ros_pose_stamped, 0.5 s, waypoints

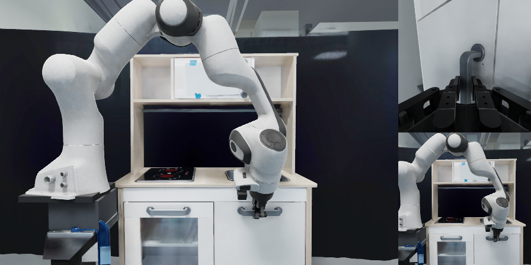R 532 107 141, -1 62 -79, -2 79 62, 17. Camera 371 -753 437, -4 100 -3, 100 4 0
pose: {position: {x: 0.5316, y: 0.1067, z: 0.1411}, orientation: {x: 0.009, y: -0.945, z: -0.327, w: 0.004}}
gripper: {position: 0.0167}

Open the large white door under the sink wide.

pose: {position: {x: 0.5510, y: 0.0574, z: 0.1375}, orientation: {x: 0.160, y: -0.933, z: -0.319, w: 0.058}}
gripper: {position: 0.0001}
